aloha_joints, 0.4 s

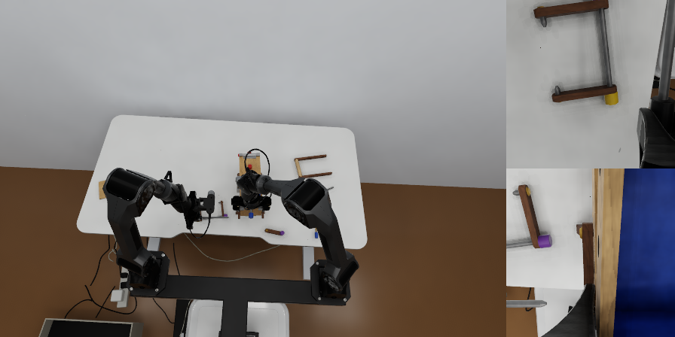R joints 49 121 -72 -2 44 46, 246 -26 127, 0 0 -100, 5 -100 0, 84. L joints -21 106 -30 -34 17 98, 208 179 98, -7 -13 -99, -99 -6 8, 15. Camera -146 -27 1200, 47 0 -89, 5 -100 2
[-0.373, 1.847, -0.525, -0.592, 0.301, 1.716, 0.15, 0.860, 2.116, -1.248, -0.031, 0.770, 0.806, 0.85]

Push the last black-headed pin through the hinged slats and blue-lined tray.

[-0.373, 1.847, -0.525, -0.592, 0.301, 1.716, 0.00, 0.864, 2.117, -1.237, -0.031, 0.760, 0.810, 1.00]
